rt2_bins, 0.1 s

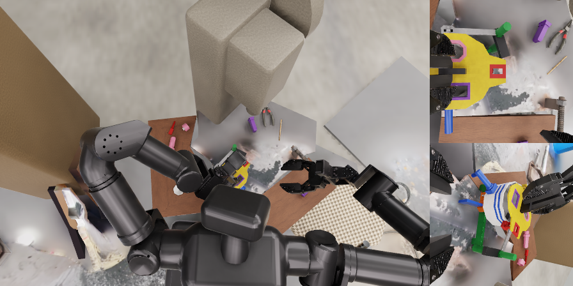R 281 -199 181, 6 82 -57, 100 -8 0, 54. L 269 0 196, 33 -32 -89, -69 -73 1, 8. Camera 20 58 1302, 32 1 -95, 6 -100 1

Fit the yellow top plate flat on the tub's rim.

0 128 128 128 128 128 128 86 127 128 128 128 128 128 255
